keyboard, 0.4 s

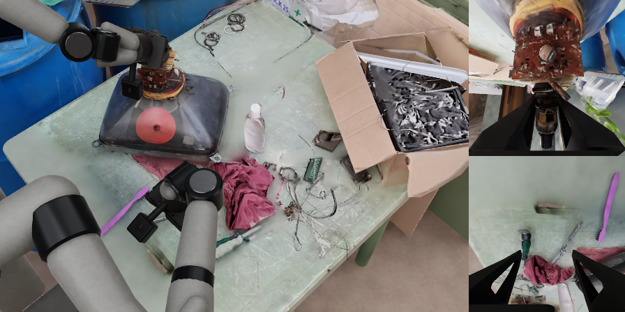R -107 978 525, -1 100 0, -70 -1 71, 89. L -165 826 884, 29 63 71, -92 0 38, 33. Camera 1086, 0 82 58, 100 0 0

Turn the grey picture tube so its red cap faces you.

L> d1 e4 x33
